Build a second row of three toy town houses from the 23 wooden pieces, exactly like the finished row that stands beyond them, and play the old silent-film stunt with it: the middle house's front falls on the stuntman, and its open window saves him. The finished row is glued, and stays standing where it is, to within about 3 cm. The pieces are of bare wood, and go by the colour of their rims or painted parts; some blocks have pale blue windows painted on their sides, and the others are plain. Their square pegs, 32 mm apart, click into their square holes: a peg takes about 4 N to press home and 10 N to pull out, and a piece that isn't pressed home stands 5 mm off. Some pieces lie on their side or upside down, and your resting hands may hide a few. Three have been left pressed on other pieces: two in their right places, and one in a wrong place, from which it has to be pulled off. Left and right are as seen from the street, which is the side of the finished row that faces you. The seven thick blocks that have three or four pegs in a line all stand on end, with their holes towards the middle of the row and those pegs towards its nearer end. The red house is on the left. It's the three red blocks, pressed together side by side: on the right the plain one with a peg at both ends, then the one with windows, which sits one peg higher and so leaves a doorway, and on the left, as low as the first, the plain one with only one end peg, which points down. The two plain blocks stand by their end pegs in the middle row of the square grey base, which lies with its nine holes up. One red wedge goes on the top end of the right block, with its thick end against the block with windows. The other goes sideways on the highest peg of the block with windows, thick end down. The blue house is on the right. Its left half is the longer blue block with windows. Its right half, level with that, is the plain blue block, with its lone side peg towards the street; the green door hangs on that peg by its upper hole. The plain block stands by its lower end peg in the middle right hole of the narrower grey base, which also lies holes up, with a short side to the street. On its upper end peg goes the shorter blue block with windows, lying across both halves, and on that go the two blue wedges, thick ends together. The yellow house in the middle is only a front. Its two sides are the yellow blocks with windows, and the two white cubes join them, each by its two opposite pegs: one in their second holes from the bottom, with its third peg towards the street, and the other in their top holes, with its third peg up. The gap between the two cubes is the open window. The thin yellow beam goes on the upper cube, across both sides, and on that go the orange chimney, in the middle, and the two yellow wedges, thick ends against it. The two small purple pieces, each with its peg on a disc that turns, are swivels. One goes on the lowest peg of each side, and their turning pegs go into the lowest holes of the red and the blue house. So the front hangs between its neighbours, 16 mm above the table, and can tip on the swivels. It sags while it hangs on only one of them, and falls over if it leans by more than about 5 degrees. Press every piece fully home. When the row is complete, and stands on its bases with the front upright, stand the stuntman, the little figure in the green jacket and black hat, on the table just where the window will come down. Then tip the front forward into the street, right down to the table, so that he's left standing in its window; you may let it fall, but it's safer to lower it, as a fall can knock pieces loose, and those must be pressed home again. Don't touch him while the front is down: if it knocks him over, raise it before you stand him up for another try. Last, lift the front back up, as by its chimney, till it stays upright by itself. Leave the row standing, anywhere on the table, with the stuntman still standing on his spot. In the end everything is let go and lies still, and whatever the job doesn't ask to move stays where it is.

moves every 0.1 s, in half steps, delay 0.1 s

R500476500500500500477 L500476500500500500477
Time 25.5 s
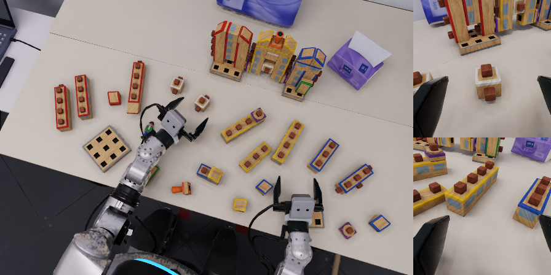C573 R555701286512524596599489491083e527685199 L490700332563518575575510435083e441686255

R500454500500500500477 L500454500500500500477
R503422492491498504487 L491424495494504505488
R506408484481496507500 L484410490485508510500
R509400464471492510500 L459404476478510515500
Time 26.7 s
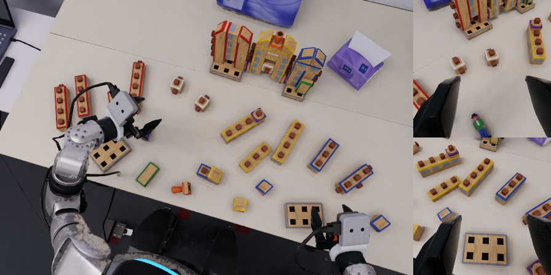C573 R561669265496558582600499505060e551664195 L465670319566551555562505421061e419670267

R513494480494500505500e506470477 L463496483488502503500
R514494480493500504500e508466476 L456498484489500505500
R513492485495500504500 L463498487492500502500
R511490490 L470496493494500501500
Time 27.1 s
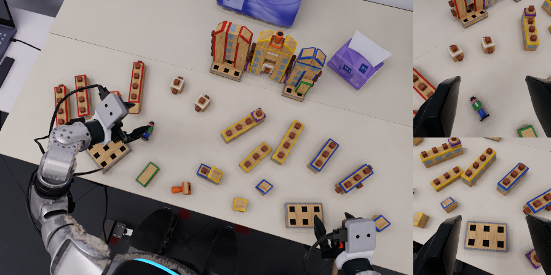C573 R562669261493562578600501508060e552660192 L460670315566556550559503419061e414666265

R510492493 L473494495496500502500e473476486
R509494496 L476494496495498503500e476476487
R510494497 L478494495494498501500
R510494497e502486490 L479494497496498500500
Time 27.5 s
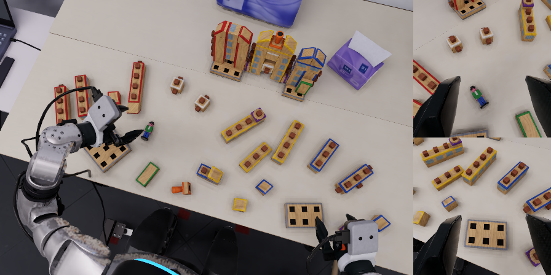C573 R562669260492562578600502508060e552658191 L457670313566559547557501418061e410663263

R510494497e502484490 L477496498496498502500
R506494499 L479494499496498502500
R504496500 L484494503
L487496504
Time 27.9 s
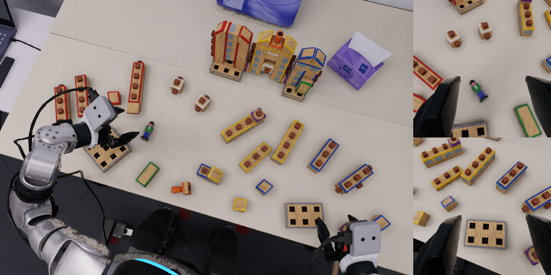C573 R563668260493562578600503507060e552657189 L454670311565562544556500417061e408661262

L489496505
L489496505
L490496507
L490494507
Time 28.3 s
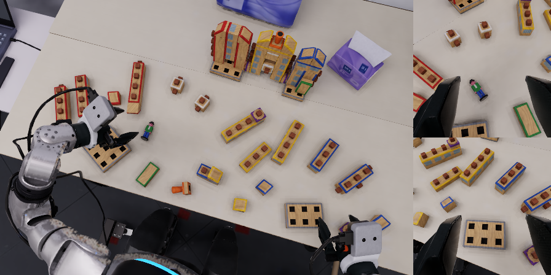C573 R563668260493562578600503507060e552657189 L454670311565562544556500417061e408661262

L493496504
L496498502
hold
hold
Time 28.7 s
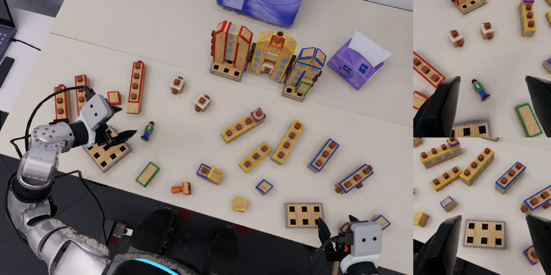C573 R563668260493562578600503507060e552657189 L453669312565561545557500418061e408660261

hold
L507506496500508500500
L516510492501516502500
L532520484502528504500
L543526479500534504500
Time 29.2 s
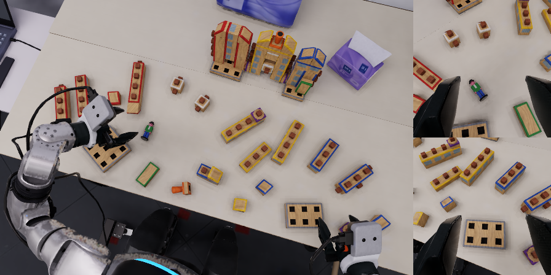C573 R563668260493562578600503507060e552657189 L455670311567562541553500415061e408660261

L553536472501538506495
L557540470501540506495
L561540470503542505500
L563540469503544505500
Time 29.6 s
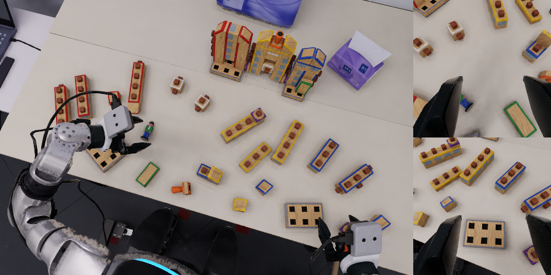C573 R563668260493562578600503507060e552657189 L464676306573564525532500405056e408660262

L563542469503544505500
L562544467503544505500
L564544467503544505500
L562544467501542506500
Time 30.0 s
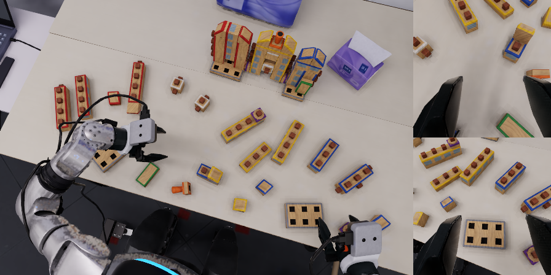C573 R563668260493562578600503507060e552657189 L474683300575566505506501400056e412661266

L561544466501542506500
L558544467501542506500
L538532477503530505500
L531528482503526505500
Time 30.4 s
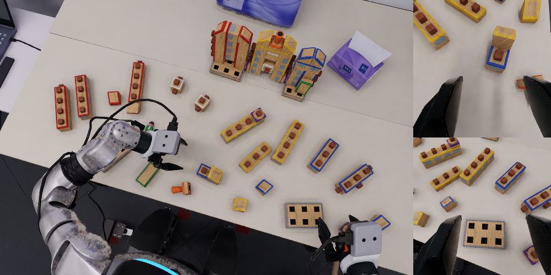C573 R563668260493562578600503507060e552657189 L485690295572568487482500402056e418664271

L531524482502524504500
L536520482504526503500
L525516488503520501500
L520512490504516500500
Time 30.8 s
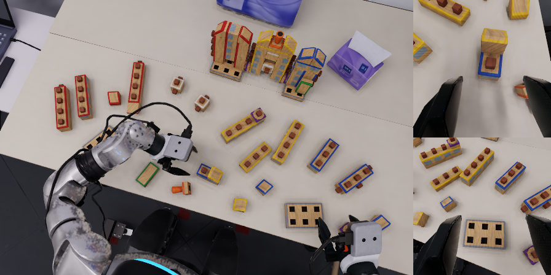C573 R563668260493562578600503507060e552657189 L489695292568570477469499405056e423665273

L519512493504512500500
L519508493504512500500
L517508494504512498500
L517506494504510498500
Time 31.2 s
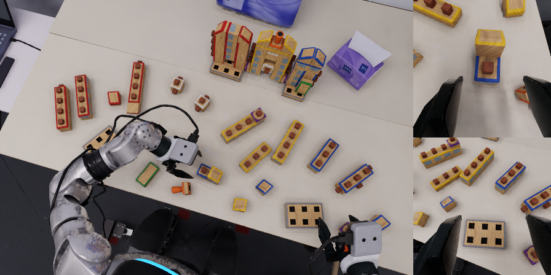C573 R563668260493562578600503507060e552657189 L491698290566570473463499407056e425666274

L518506496504510498500
L518504496504510498500
L513500498504508498500
L511496499504506498500
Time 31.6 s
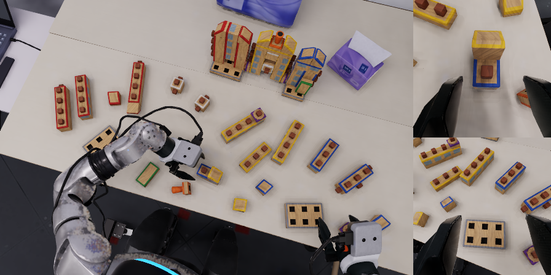C573 R563668260493562578600503507060e552657189 L493700289564570470459499409056e427667275

L509494500
L509492500
L509492500
L509492500
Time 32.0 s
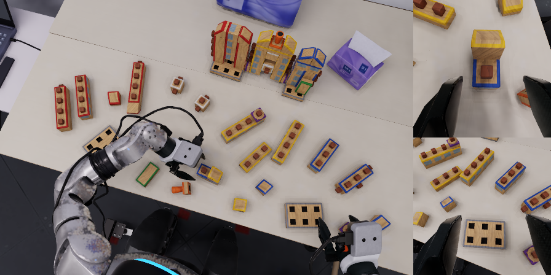C573 R563668260493562578600503507060e552657189 L493700289564571470458499409056e427667275

L506494499
L504496498
L504496498
hold
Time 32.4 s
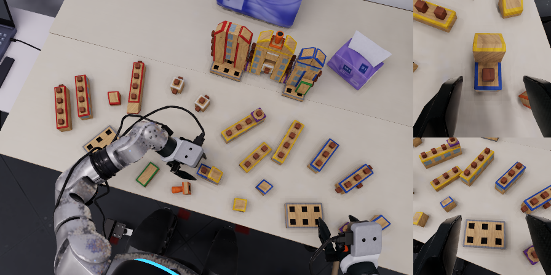C573 R563668260493562578600503507060e552657189 L494700289564571470457500410056e428667275

hold
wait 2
R489504505500492500500 L512522497
R478508511501484502500 L523542493
R456518519502474504495 L526556494
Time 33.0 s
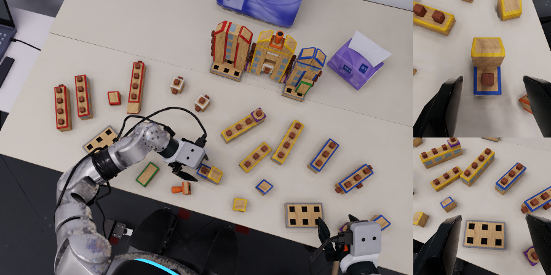C573 R562668260491562578600502509060e552657189 L495701288564570469456501410056e429668275

R443524525504468503495 L523560493
R430528530505462502500 L516550492
R426530532505460502500 L510542493
R445524525503470501500 L503528496
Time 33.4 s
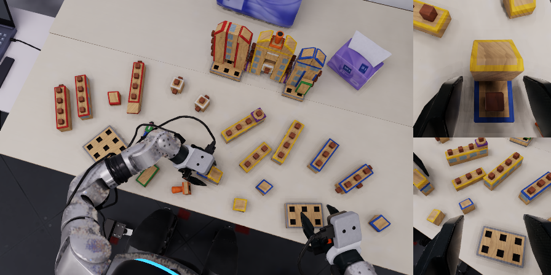C573 R552672265475559576596504528056e552658190 L500709287564570469456501410056e433671274

R444524523503472501500 L501516497501498502460
R437528526503468501500 L497508499500498500460
R446522522503472501500 L496506497498500501460
R442524522503470501500 L498504496498500501469
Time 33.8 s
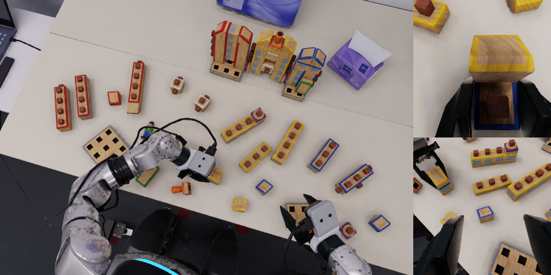C573 R542676269461557572589504545056e552660194 L501711287564571471457502410031e434672273

R436528525504468503500 L498506496498500501469
R446524522504472503500 L499506498498500501469
R445528520503472501500 L498504496
R438528524503468501500 L496504497
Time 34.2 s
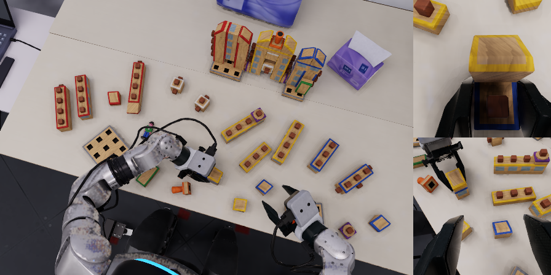C573 R533680273448555566580504559056e552663199 L501711287565570470456502410031e434672273

R446522522503472501500 L499504498
R445526520503470501500 L497504499
R437530522504466503500 L497504499
R447522519503472501500 L499504498
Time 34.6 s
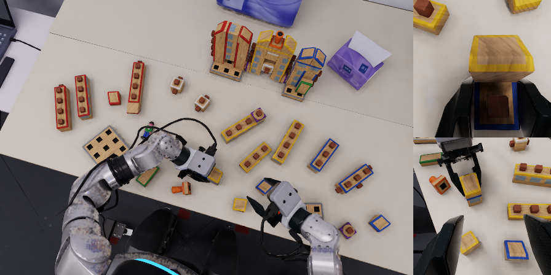C573 R523684277437553557569504573056e552665205 L501711287565570470456502410031e434672273

R452524517502474499500 L497504499
R454522516503474501500 L497504499
R452520517503474501500 L499504498
R463514511503480501500 L499504498
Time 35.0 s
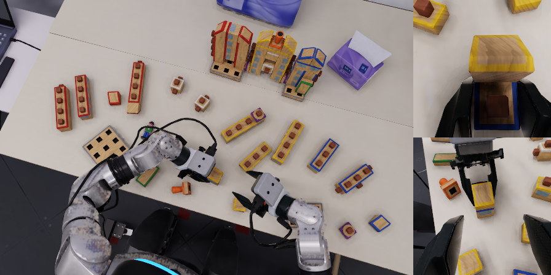C573 R515688281428551547557504582056e550668212 L501711287565570470456502410031e434672273

R470512508502484499500 L497504499
R475510508504486500500 L499504498
R477510507504486500500 L499504498
R477508507504488500500 L497504499
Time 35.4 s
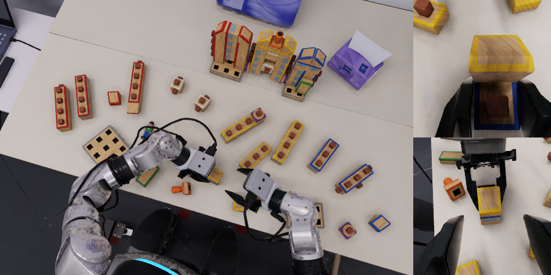C573 R511691282424551542550503587056e548669216 L501711287565570470456502410031e434672273

R479506508502490499500 L497504499
R479504508502490499500 L499504498
R479504508503490501500 L499504498
R482502504504490500500 L497504499
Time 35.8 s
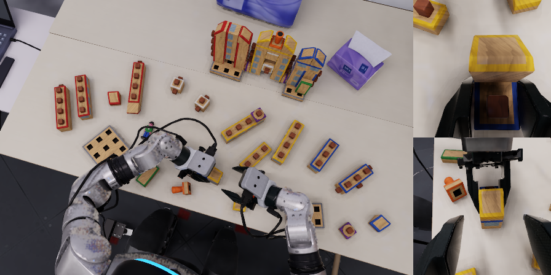C573 R508693283423551538546503589056e547670218 L501711287565570470456502410031e434672273

R487498502504492500500 L499504498
R490494503504494498500 L499504498
R490492503 L497504499
R490492503 L499504498
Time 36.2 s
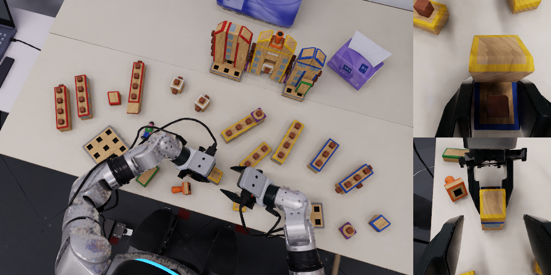C573 R508694283422550537544503590056e547671219 L501711287565570470456502410031e434672273

R489494501 L499504498
R491494500 L497504499
R494496501 L499504498
R498498501 L499504498
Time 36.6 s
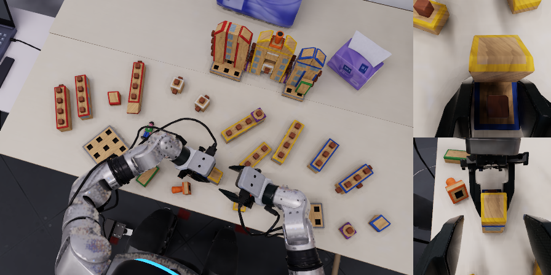C573 R507693283422550536543502590056e546670220 L501711287565570470456502410031e434672273

L499504498
L499504498
L497504499
R489514510499502498500 L499504498
R478530519501502497500 L499504498
R472540520 L499504498
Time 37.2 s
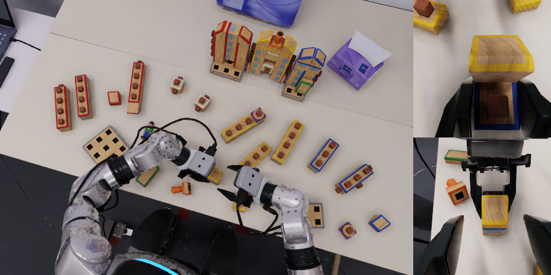C573 R505694284421550536542502591056e546671221 L501711287565570470456502410031e434672273

R475542517 L499504498
R479534512 L497504499
R483528511 L499504498
R492516506499502498460 L499504498
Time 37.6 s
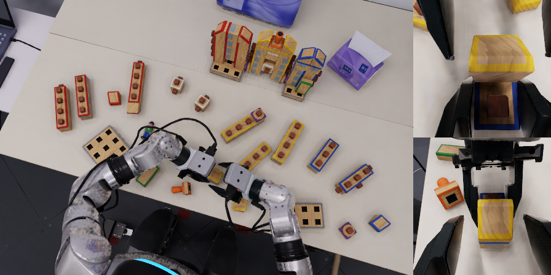C573 R500700287422551536543501590056e542674223 L501711287565570470456502410031e434672273

R497508504499502498460 L497504499
R498502501499500498460 L497504499
R497502499500500500470 L499504498
R499502498500500500470 L498504496
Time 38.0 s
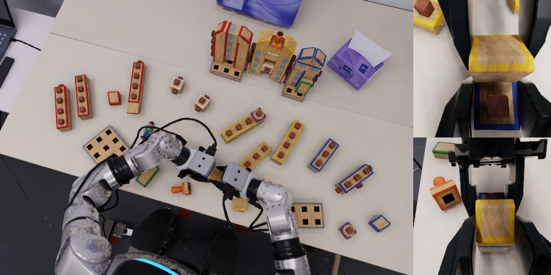C573 R500702288422551537543501590031e541674224 L501711287565570470456502410031e434672273

R500502500500500500470 L498504496
R498500501 L492512497498498505490
R496496502 L488518497497498508490
R496494502503500501490 L484524494497496508490
R495490503 L482528495496496511490
R495488504500498504490 L478530495497496512490
R495486504496498506490 L475534494495496513490
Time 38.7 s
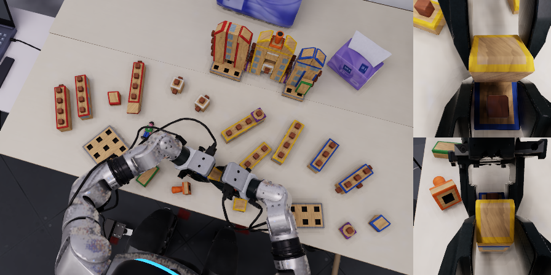C573 R500702288423552537543501590031e541674224 L501711287565570470457502410031e434672273

R495486504498498501490 L477534494495496513490
R494484505502500495490 L475536494495496513490
R494482505509500496490 L475536494496496515490
R494482505516498497490 L472538494494494516490
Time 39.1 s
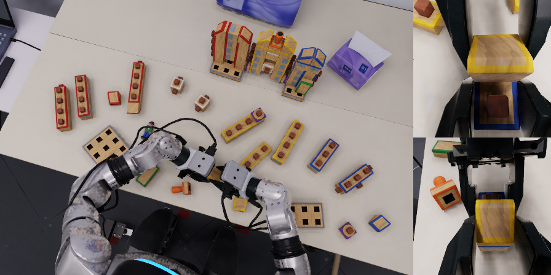C573 R500701288424554536544502590031e541674225 L501711287565570470456502410031e434672273

R495478504518496505490 L472540494494494516490
R495476504516496510490 L472540494494494516490
R496476506509496513490 L473538495494494516490
R495474507503498514490 L473538495494494516490
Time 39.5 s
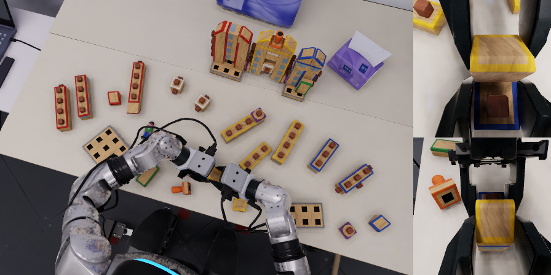C573 R500701287424552538544498590031e541674223 L501711287565570470456502410031e434672273

R495474507498498510490 L473538495494494516490
R495474509495498504490 L473538495494494516490
R495472507503496501490 L473538495494494516490
R495472507512496501490 L473538495494494516490
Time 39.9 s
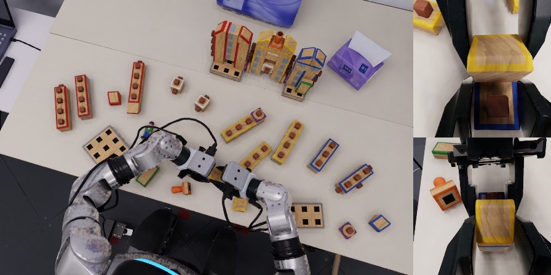C573 R500701287423553536544503590031e541674224 L501711287564570469456502410031e434672273

R495470507512496503490 L473538495496494515490
R495472507512496503490 L471538496496492515490
R495472507511496504490 L471538496496492515490
R495472507511496504490 L471538496496492515490
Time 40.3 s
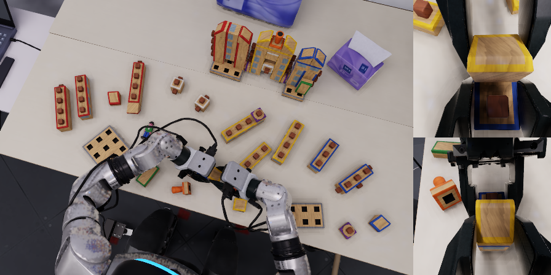C573 R500701287424553537545503589031e541674224 L501711287564570469455502411031e434672273

R493472508511496504490 L471538496494492516490
R493472508511496504490 L471538496494494516490
R493474508509496505490 L471538496494494516490
R499508498 L471538496494494516490
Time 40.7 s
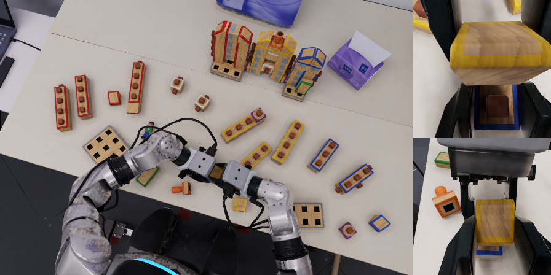C573 R499696289421548538541496591031e542673224 L501711287565570470456502410031e434672273

R508524494490504498490 L471538496494494516490
R505520493492504497490 L471538496494494516490
R505514496495502498490 L471538496494494516490
R504506498 L471538496494494516490
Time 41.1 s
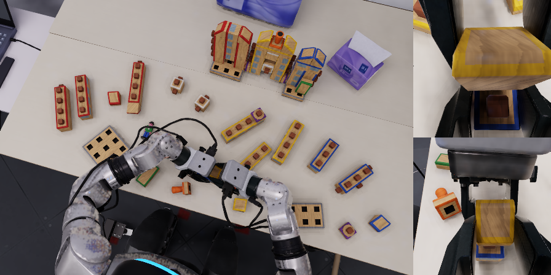C573 R499697288421549538542499591031e542673225 L501711287565570470456502410031e434672273

R500502500 L471538496494494516490
L471538496494492516490
L471538496496492515490
L471538496494492516514
L471538496496494515509
L473534495494494516506
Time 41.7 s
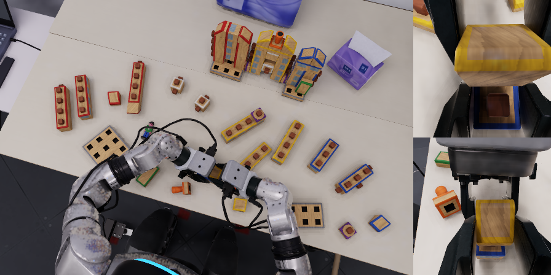C573 R499697288422550537543499590031e542674225 L500713287564571471457501410037e434672273

L500500500500500500500
L500500500
hold
hold
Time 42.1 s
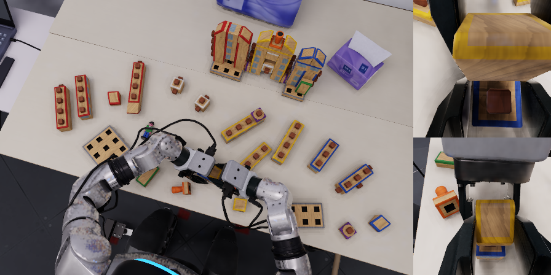C573 R499697288422550537543499590031e542674225 L500713287564571471458501409040e434672273

L497504499
L497504499
R491486487500502500490 L496496500
R485472474499506498490 L494490501
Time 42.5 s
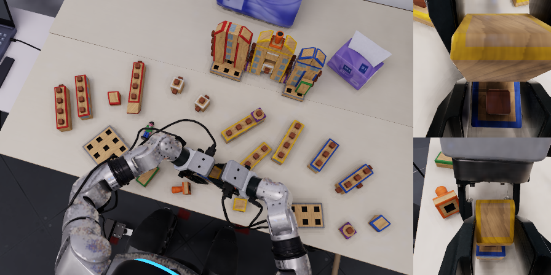C573 R499697288422550537543499590031e542674224 L500713287564571471458501409040e434672273

R470478452499508498490 L488480503
R461490439498510501490 L485472510
R461522443498508501490 L480452514
R470546457500508500490 L477440516
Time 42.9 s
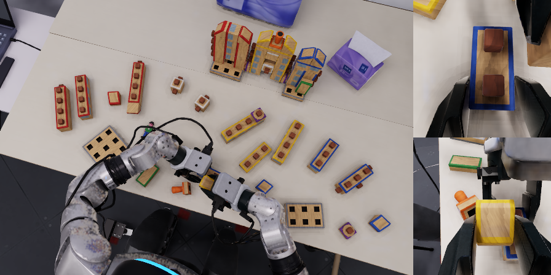C573 R494696280424551541547500588031e542676218 L497712288562573471458499409040e432671273

R483540475 L486450512
R488538486 L483446511502490490500
R491540491502502499490 L474436515502478486500
R496544493 L458426518503470483500
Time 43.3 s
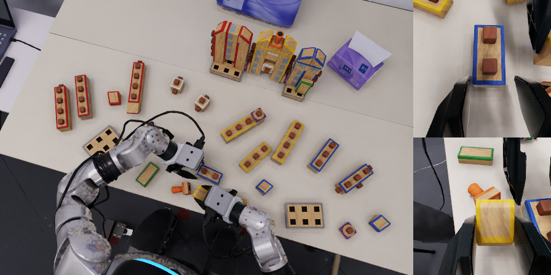C573 R490702275425551543550500587031e540678212 L492705289564572473462499408040e427668273

R497534495 L457420517504468480500
R498520496 L469432513505474482500
R497518495 L472434516506474481500
R498516496 L469436518506470481500
